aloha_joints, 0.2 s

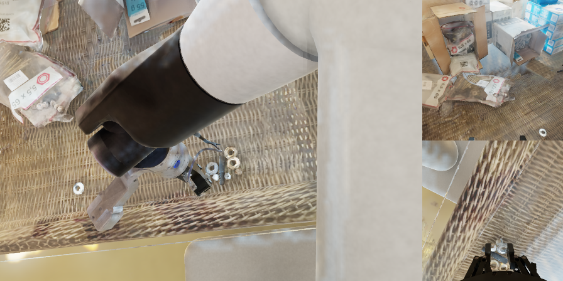R joints 115 7 -127 -113 63 44 29, 261 -8 41, 0 0 -100, 86 52 0, 24. L joints 78 36 -83 -125 -56 30 -51, 261 436 222, 75 -32 -58, -40 -92 0, 69. Camera 113 -215 711, 29 25 -92, -7 -96 -28
[1.363, 0.622, -1.449, -2.185, -0.970, 0.528, -0.885, 1.00, 2.001, 0.121, -2.214, -1.969, 1.104, 0.765, 0.506, 0.35]

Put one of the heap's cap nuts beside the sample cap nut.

[1.363, 0.622, -1.449, -2.185, -0.970, 0.528, -0.885, 1.00, 1.988, 0.099, -2.243, -1.958, 1.047, 0.715, 0.520, 0.36]
